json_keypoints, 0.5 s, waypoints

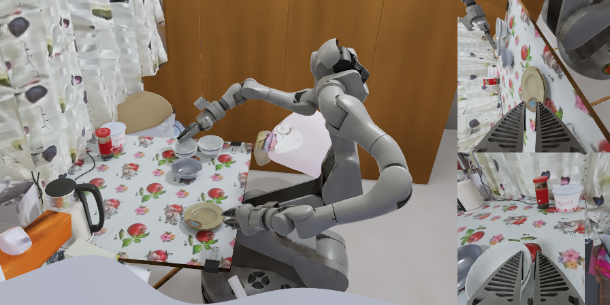R 614 -238 63, 72 46 -51, 42 -89 -21, 23. L 326 305 100, 65 -54 -54, -41 35 -84, 20. Camera 147 1563 1251, 11 -82 -56, -99 -13 0
{"right": {"points": [526.9, -293.5, 124.3, 605.0, -219.3, 67.2, 622.8, -257.1, 58.4]}, "left": {"points": [248.3, 370.0, 164.7, 317.6, 312.4, 83.0, 334.1, 298.2, 116.9]}}

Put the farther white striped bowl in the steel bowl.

{"right": {"points": [524.9, -292.4, 114.9, 607.4, -228.2, 55.0, 615.7, -245.9, 50.8]}, "left": {"points": [248.3, 370.3, 164.6, 317.5, 312.8, 82.4, 334.4, 298.2, 117.3]}}
